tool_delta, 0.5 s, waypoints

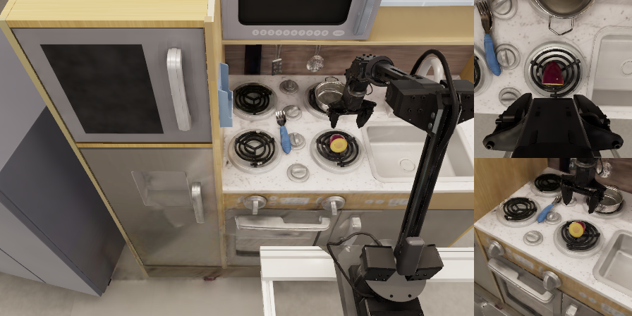R 244 648 551, 0 100 0, 100 0 4, 50. Camera 767, 0 82 57, 100 0 0

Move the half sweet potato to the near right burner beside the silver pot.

R500500498500500500501
